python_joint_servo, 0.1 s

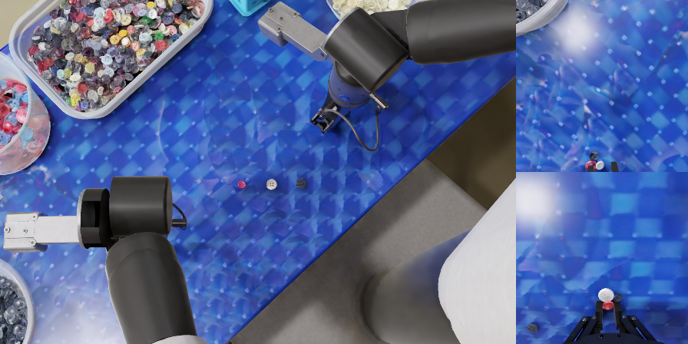R joints 7 14 -46 -67 80 40 -53, 262 -98 11, 0 1 -100, -8 -100 -1, 13. L joints -11 21 40 -66 -106 18 62, 312 207 33, 0 1 -100, 69 -72 -1, 21. Camera 140 196 953, 15 -17 -97, -73 -68 0
right.servo_j([0.126, 0.243, -0.810, -1.173, 1.401, 0.699, -0.926])
right.gripper.move(0.013)
left.servo_j([-0.196, 0.370, 0.690, -1.155, -1.854, 0.311, 1.081])
left.gripper.move(0.021)

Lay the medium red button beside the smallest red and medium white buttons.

right.servo_j([0.118, 0.248, -0.803, -1.193, 1.411, 0.701, -0.947])
right.gripper.move(0.006)
left.servo_j([-0.185, 0.368, 0.651, -1.132, -1.836, 0.325, 1.070])
left.gripper.move(0.022)
